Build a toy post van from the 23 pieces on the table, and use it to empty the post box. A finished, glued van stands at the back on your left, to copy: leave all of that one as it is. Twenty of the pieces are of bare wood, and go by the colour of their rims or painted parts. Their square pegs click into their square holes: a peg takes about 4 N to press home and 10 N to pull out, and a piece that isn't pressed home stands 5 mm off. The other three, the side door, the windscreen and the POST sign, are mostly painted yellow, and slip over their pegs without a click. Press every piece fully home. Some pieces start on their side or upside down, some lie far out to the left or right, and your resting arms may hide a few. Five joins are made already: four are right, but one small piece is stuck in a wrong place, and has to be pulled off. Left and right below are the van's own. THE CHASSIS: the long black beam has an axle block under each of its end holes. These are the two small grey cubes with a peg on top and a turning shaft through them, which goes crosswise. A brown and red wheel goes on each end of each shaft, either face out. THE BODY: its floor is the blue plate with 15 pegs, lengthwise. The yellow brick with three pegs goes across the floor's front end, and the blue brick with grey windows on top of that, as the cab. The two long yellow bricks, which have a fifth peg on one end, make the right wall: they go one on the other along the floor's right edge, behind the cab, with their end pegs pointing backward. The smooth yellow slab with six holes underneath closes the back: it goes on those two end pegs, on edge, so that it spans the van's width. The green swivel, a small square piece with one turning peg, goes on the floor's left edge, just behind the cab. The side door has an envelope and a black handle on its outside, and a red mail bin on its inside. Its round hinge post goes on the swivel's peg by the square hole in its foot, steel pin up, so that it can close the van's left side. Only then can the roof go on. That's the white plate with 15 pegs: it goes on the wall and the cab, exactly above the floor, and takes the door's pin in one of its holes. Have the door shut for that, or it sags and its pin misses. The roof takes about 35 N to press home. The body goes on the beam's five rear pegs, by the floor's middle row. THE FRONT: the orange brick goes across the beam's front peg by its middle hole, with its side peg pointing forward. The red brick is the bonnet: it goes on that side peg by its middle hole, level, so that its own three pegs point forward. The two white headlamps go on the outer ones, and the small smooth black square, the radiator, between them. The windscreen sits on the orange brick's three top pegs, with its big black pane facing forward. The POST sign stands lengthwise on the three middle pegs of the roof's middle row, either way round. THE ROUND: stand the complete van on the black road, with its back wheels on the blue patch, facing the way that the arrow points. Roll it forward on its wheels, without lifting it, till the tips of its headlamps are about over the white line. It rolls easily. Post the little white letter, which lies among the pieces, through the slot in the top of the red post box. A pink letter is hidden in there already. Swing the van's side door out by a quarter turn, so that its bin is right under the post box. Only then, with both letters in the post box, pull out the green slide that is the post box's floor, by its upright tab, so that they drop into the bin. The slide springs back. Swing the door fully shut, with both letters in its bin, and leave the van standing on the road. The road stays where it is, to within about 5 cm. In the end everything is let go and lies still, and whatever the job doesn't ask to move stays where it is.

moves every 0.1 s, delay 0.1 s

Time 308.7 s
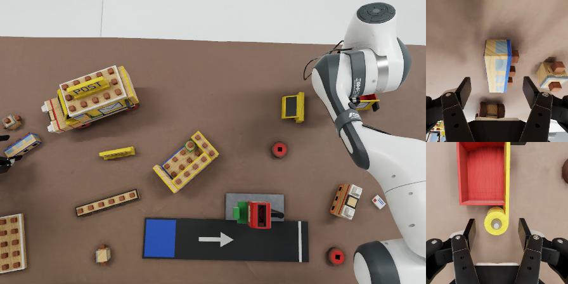C581 R606709317526594479505477403057e595627213 L356712278542586529441502580073e391591180

R503509497 L501519507501500503500
R503509497 L501519507501500503500
R503510498 L501520507500499503500
R502509498 L500519506500499503500
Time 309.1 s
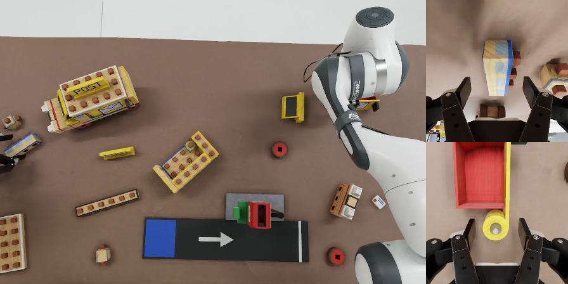C581 R607711316526594479505477403057e595626213 L357713279542586529441502581073e391591181

R502507499 L499517506500499503500
R501505499 L499515505500500503500
R501503500 L498513505500500503500
R501502500 L498512505500500503500
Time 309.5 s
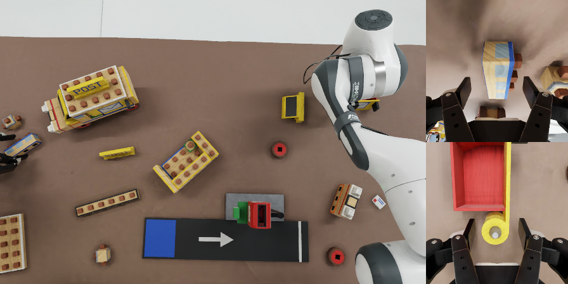C581 R607712316526594479505477403057e595626212 L357715279542586529441502581073e391592182

L498512505500500503500
R501502500 L499511504
R500502500 L499509503
L499505503
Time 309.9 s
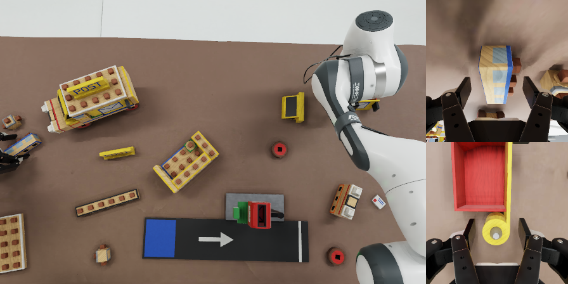C581 R607713316526595480506478403057e595625212 L357718280540587529441500581073e391593183

L499500502
L499498502
L499497501
L499498499
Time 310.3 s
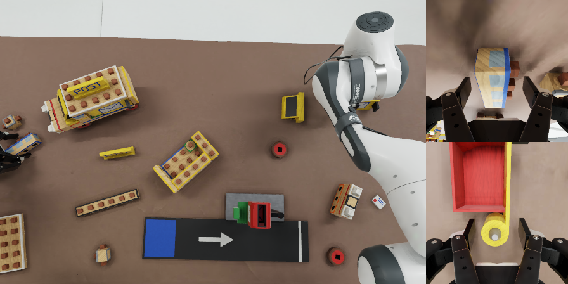C581 R608713316526595481505478402057e595625212 L357718280540587529441500581073e392593184

hold
L500499498
L500499498
L500499498
L500499498
L500499498
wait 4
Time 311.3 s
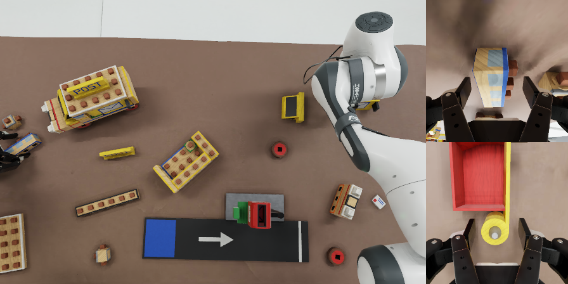C581 R607713316526595481505479402057e595625212 L357718281539587529441500581073e392593184

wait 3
R501500500500500500460 L501499499500500500460
R501500500500500500460 L501499499500500500460
R501500500500500500460 L501499499500500500460
R501500500500500500460 L501499499500500500460
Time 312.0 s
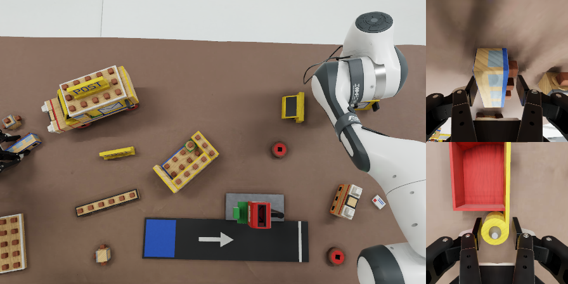C581 R607713316526595481505479402030e595625212 L357718281539587529441500581044e392593184

R501500500500500500469 L501499499500500500460
R501500500500500500469 L501499499500500500460
R501500500500500500469 L501499499500500500460
hold
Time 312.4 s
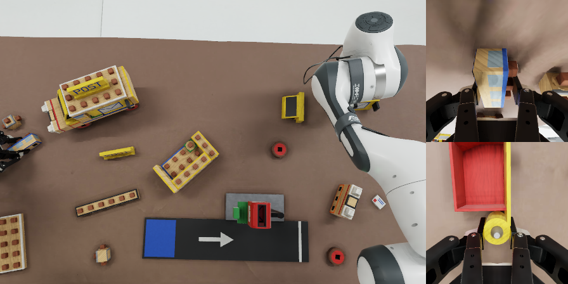C581 R607713316526595481505479402030e595625212 L357718280539587529441500581044e392593184

hold
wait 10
R500490500 L500491500
R499481500 L500481500
R492466498499497501490 L506467493500502502490
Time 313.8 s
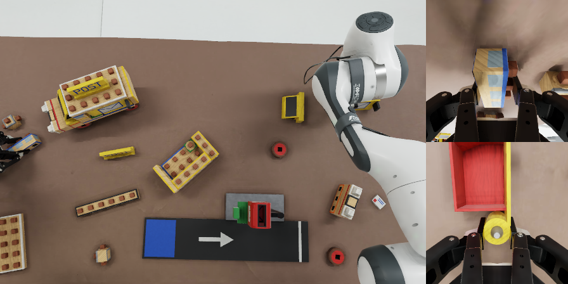C581 R607712316526595481505479402030e595624212 L357717280540587530441499581044e392592183

R484455494498494502490 L512455486499504503490
R478455491496489503490 L519452478499507505490
R476461490495485504490 L523453473500509507490
R477469490494483504490 L524459471501510508490
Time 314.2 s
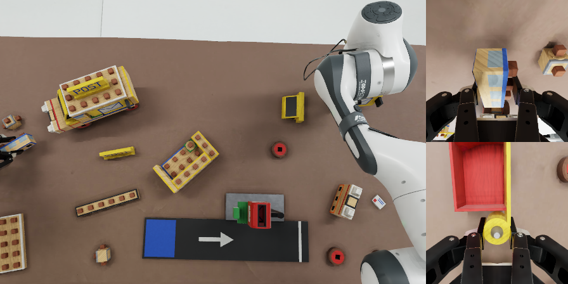C581 R603702316525595482510479403030e595621210 L360706278537589527446497584044e393588175

R477475490494481505490 L524463470501512509490
R477478490494479505490 L523466471501513511490
R481481491495482505490 L518473477501511510490
R480481490494481505490 L519472479501512510490
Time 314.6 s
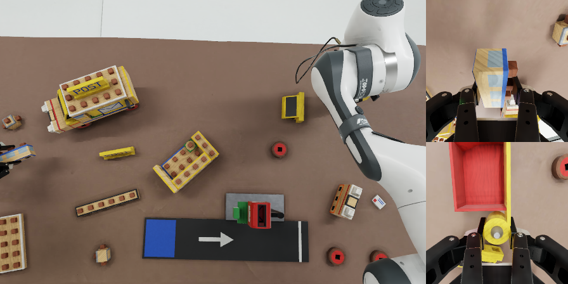C581 R596695314522596482528476407030e594618208 L367694270533592522460492591044e393581159

R479480488494479505490 L520471478501514511490
R483483490495483504490 L516477483501511510490
R481483490495481505490 L519474482500512510490
R479483489494479505490 L520471479500515510490
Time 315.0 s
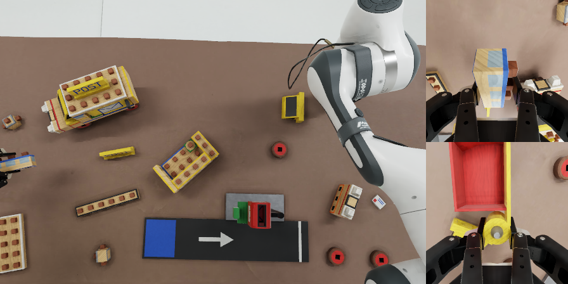C581 R589691313520596482547475415030e593616207 L373686263525595518477488597044e393579146

R484486490495483504490 L515477483499511508490
R482486489495481505490 L517474481499512508490
R481486489495479505490 L518472478498514510490
R485488490495483504490 L514478483498511508490
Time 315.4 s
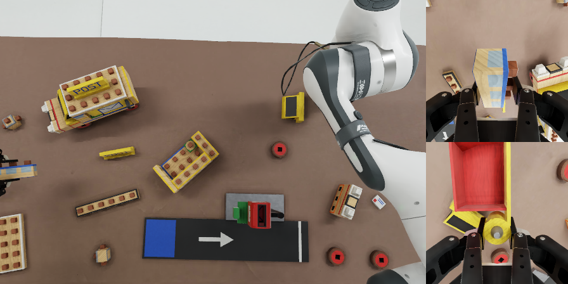C581 R584688311518597483563475426030e592615206 L379679257519597513494488599044e392578138

R484488489495482505490 L516474481498512508490
R482488489495479505490 L517471479498514509490
R485490490495482504490 L513476482498512508490
R484490490495482505490 L516473481498513508490
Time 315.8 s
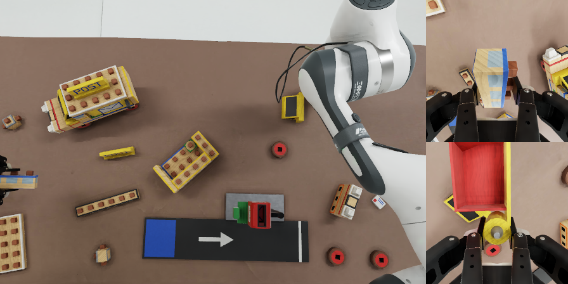C581 R579686310516597482574476437030e592614205 L384673253514599509507490599044e393579131

R484490490495481505490 L517471479498515509490
R486491491496483505490 L515473481498514508490
R485491491496483505490 L517470480498514507490
R485491490496482505490 L517467479497515507490
